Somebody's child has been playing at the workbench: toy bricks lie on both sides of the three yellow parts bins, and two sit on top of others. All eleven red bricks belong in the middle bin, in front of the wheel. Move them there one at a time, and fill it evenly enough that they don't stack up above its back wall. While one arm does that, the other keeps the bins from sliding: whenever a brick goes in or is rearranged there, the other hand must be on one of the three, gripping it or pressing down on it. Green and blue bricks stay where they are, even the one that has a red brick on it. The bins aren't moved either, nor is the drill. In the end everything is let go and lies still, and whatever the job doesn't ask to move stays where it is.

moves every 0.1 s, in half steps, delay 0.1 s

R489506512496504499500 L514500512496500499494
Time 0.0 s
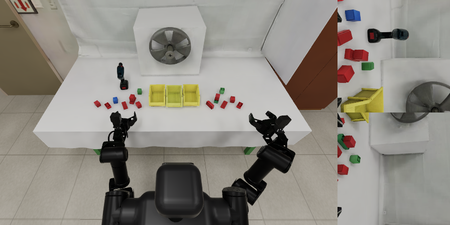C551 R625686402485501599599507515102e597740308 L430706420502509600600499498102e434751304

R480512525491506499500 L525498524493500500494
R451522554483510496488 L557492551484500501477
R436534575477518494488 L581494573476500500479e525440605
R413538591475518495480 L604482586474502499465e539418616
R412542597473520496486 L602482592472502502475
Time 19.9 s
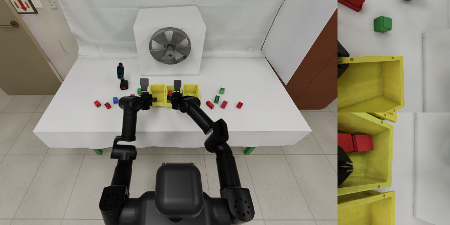C551 R512719465503555583600501496000e555684349 L462715456499564577600500502010e441704346

R494512501500498500500
R492506502500494500500
R486502503500488500500
R484502506498482499500
R485500507499482497500
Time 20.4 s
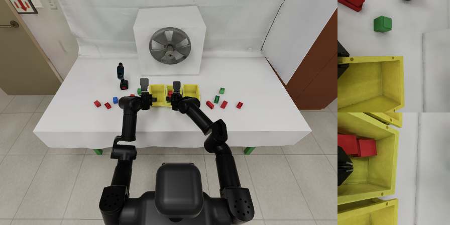C551 R510722466497556583600501503000e554685349 L462715456499564577600500502010e441704346

R487498505501486498500
R489500502500490500500
R494500501500494500500
hold
hold
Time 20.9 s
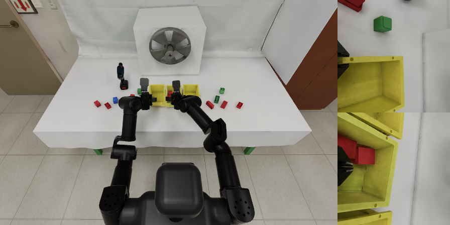C551 R507721467489555582599501513000e553683349 L462715456499564577600500502010e441704346

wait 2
R499484494
R498466489
R501440484
R503424478
R540432474500510500514
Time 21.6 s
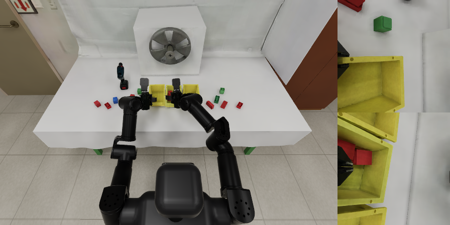C551 R508713464489556582599500513000e558681349 L462715456499564577600500502010e441704346

R572450469500518500508
R600478471499522502512
R609492473499524502507
R615502474499526502513
R617504474499526502510
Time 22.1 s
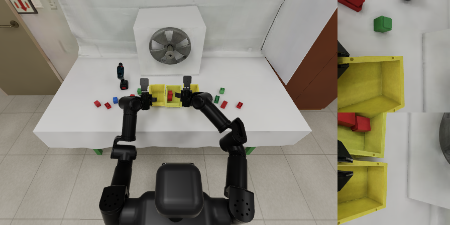C551 R530704457506556583600499494015e576683348 L462715456499564577600500502010e441704346

R620510473499528502514
R622512474499528502510
R622516474499526502512
R625514474502526501508e558536469
R625516474502524501510e556534468
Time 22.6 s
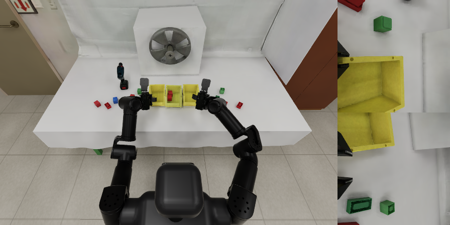C551 R562707450526557578595499469033e594689342 L462715456499564577600500502010e441704346

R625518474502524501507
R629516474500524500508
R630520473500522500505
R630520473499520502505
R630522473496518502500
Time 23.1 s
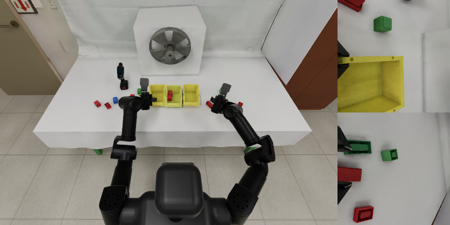C551 R595712444541556572587500450045e607695333 L462715456499564577600500502010e441704346

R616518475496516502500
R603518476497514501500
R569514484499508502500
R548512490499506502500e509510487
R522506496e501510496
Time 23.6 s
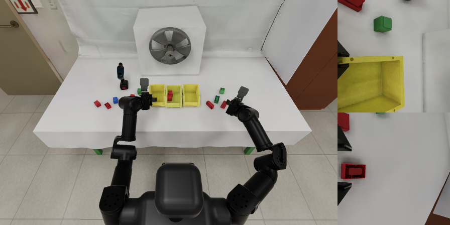C551 R619716438548558565581500441047e616695325 L462715456499564577600500502010e441704346

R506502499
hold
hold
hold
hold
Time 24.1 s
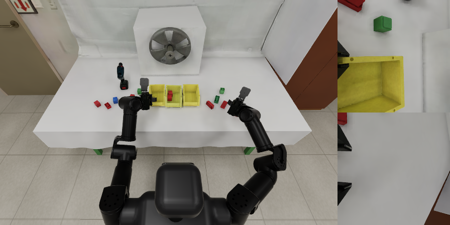C551 R621716438549559565580500440047e616696325 L462715456499564577600500502010e441704346

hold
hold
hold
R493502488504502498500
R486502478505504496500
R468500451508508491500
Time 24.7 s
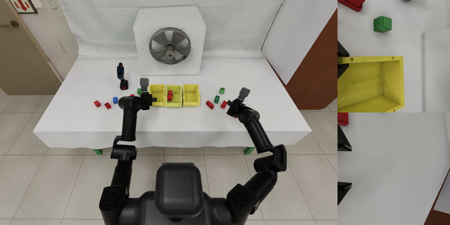C551 R620717437550557565580500439047e617697323 L462715456499564577600500502010e441704346

R454496429515512489500
R449502429512510489500
R453502434508508491500
R467498456506506495500
R480502472503504495500
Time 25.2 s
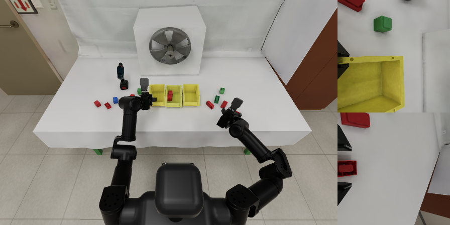C551 R609716421560547565573501432047e622700316 L462715456499564577600500502010e441704346

R497504483
R501508491
R502502497
hold
hold
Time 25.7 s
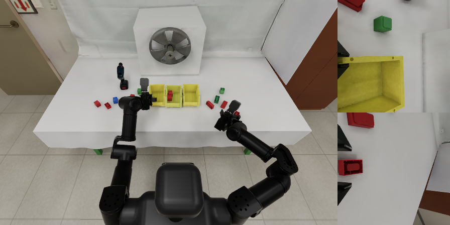C551 R608716418562545565572500431047e624691315 L462715456499564577600500502010e441704346

hold
R507506505496500502500
R510512510494500505500
R523522523490502510500
R531530533485504514500
R535530534485504514500
R532528534489502512500
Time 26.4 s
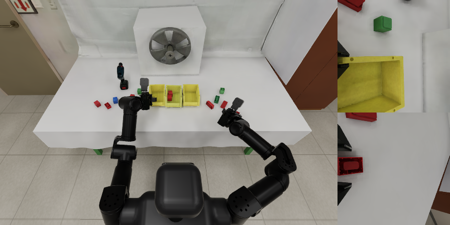C551 R613722423559556559571499430047e623690317 L462715456499564577600500502010e441704346

R525520524494502508500
R516514516497502505500
R506506509499500502460e495486507
R501500506500500500460e501484503
R502500501498500499465
